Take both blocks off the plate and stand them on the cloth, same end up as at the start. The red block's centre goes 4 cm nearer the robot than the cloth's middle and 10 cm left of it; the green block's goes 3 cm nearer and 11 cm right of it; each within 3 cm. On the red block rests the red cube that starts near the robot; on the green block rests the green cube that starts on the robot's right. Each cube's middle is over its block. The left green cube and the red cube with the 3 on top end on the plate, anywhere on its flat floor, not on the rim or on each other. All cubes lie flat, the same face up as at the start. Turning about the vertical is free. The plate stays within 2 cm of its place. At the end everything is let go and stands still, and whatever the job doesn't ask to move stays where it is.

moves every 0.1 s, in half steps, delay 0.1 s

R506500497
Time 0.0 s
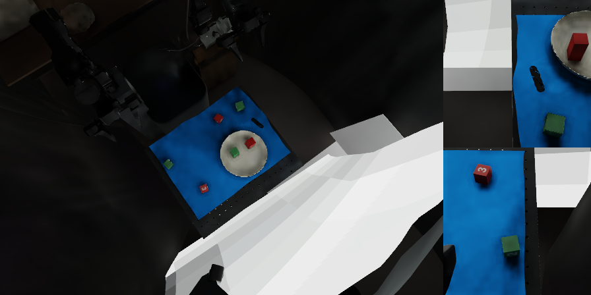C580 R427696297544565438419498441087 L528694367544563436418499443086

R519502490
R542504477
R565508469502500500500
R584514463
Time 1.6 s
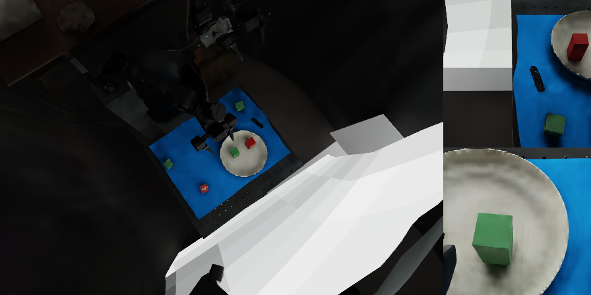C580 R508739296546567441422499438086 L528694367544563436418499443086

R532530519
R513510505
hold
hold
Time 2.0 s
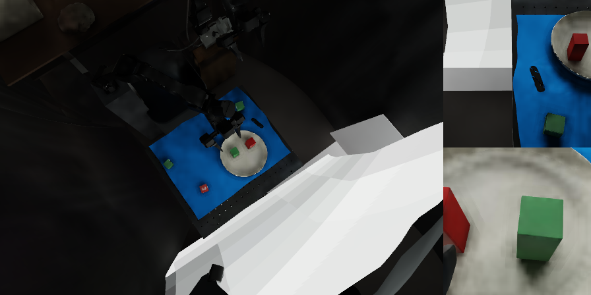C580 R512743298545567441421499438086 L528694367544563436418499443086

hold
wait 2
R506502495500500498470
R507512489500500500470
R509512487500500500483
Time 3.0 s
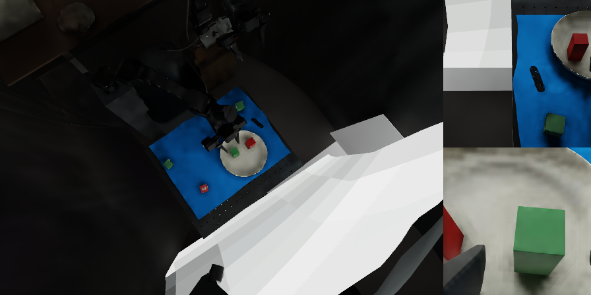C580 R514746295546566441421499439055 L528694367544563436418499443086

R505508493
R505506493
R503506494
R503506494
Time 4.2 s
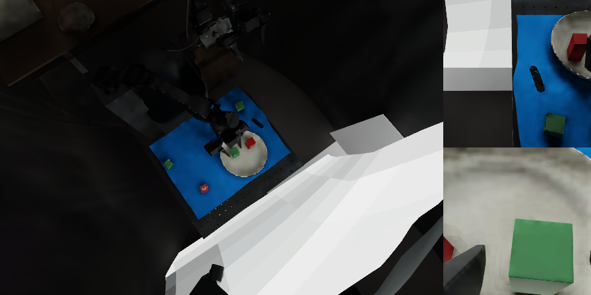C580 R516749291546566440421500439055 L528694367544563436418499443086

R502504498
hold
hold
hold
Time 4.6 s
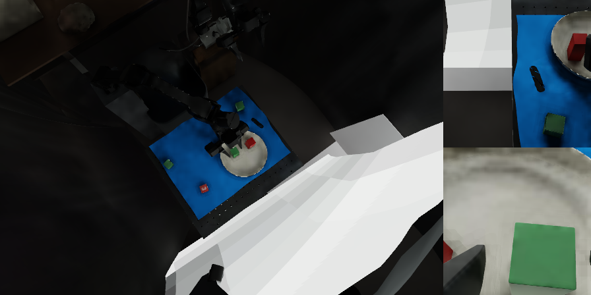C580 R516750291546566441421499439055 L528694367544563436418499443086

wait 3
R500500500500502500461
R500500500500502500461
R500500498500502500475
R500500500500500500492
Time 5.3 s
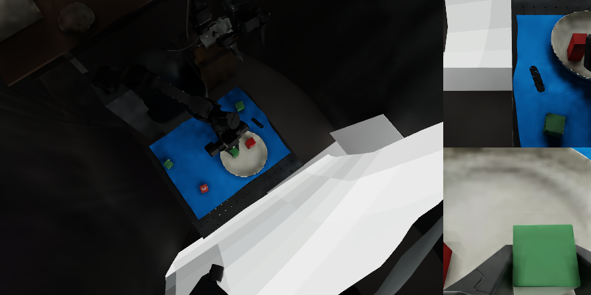C580 R516750290545566440421499439025 L528694367544563436418499443086

R500500500500500500492
R498502500500500500492
R500488500
R498478500
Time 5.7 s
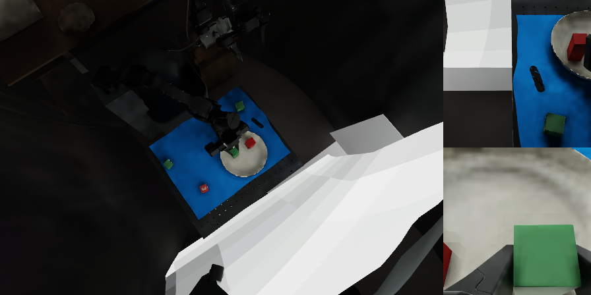C580 R516749291545566440421499439025 L528694367544563436418499443086

R498470500
R500470500
R500468500
R500466500
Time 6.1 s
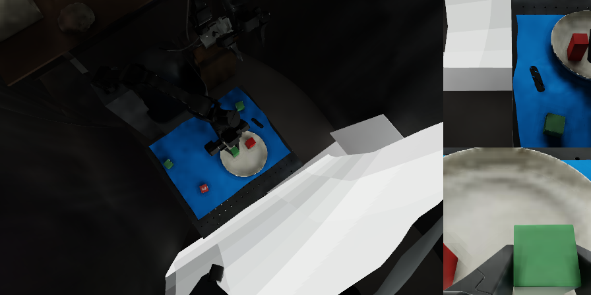C580 R516744291545566440421499439025 L528694367544563436418499443086

R498468500
R500482500
R500492500
hold
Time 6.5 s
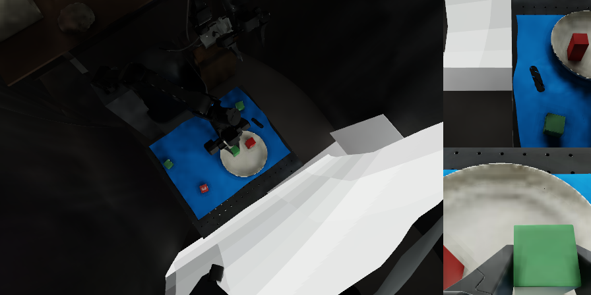C580 R516739291545566440421499439025 L528694367544563436418499443086

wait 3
R498500498
R487500493
R475500489500498502490
R462502482
R450502481500496500490
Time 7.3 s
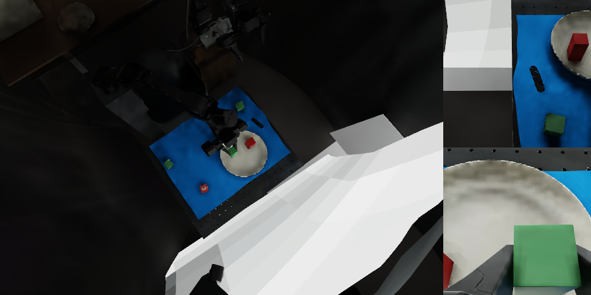C580 R512740289545567441421499438025 L528694367544563436418499443086

R438504481502496500490
R430506483500494500490
R422510488500494502490
R419512491500494500490
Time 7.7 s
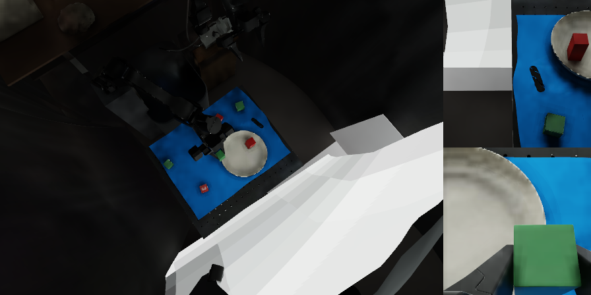C580 R498741285547567443423499436025 L528694367544563436418499443086

R417512497500494500490
R422514502
R430512506498496500490
R441514508
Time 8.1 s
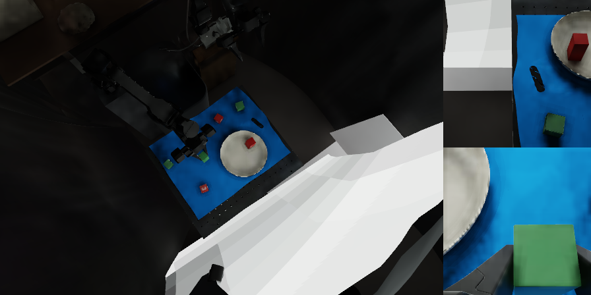C580 R482743285549567444425499434025 L528694367544563436418499443086

R454510507498496500490
R472506505
R490502503
hold
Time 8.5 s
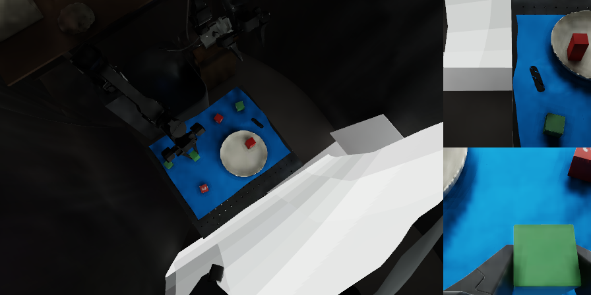C580 R476744286550567445426499432025 L528694367544563436418499443086

hold
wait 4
L503502492
L510512467
L523526433502502502500
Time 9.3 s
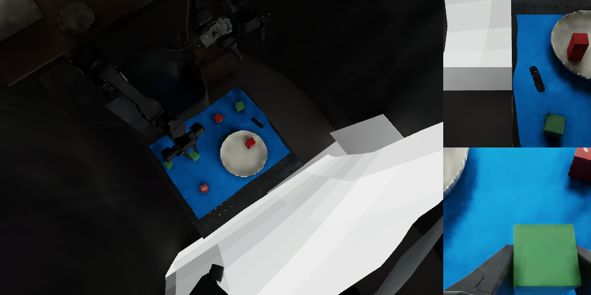C580 R476744286550567445426499432025 L528695365544563436418499443086

L528542402
L527560378502502502500
L521580361502504502500
L513598356502504502500
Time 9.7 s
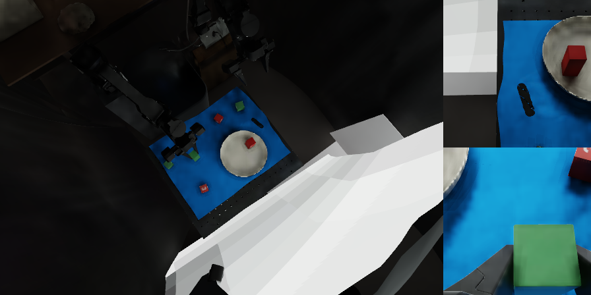C580 R476744286550567445426499432025 L533707342541565436417499445086

L501612359502504502500
L490618368502504502500
L482616385
L478608408502502500500
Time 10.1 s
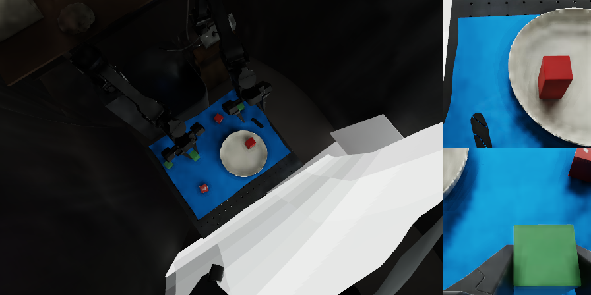C580 R476744286550567445426499432025 L531732317539567437415499447086

L479586434
L488550461
L494518485
hold
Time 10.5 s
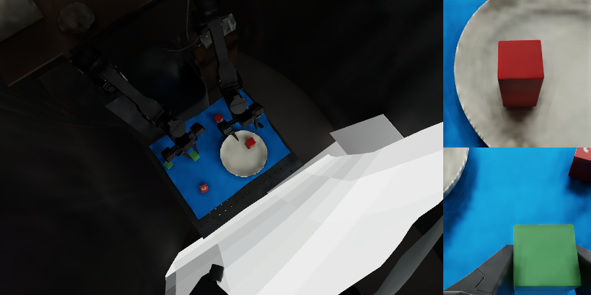C580 R476744286550567445426499432025 L528744308539568438415500448086

hold
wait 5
R500504500 L503506494500500502467
R500510498 L507508487500500500467
R500512500 L510506485498500500481
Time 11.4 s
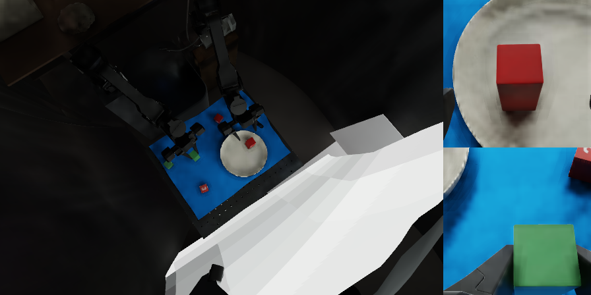C580 R476744286550566445426499432025 L529745307539568437415500447051

R498512502 L509508487
R498510502 L509506487
R500506502 L503502492
R500506498 L503504494
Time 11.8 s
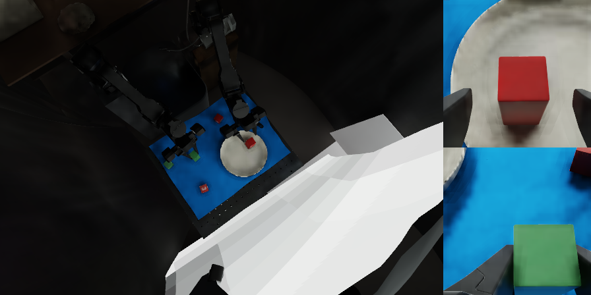C580 R476746286550566445427499432025 L530746305539567437415499447054

R500510500 L503508494
R500510500 L505506493
R498512500 L505506493
R498510500 L505506493
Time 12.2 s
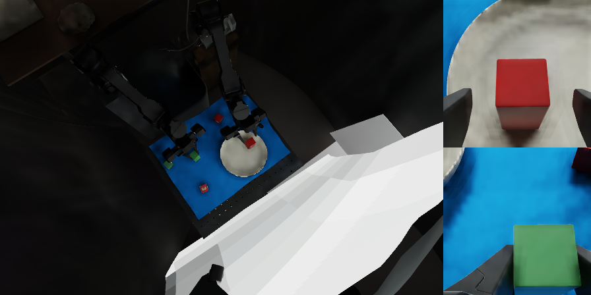C580 R476747286550566445427499432025 L531747304539567437415499447054

R498510502 L503506492
R500508500 L503506494
R500508500 L503506494
R500508500 L503506492
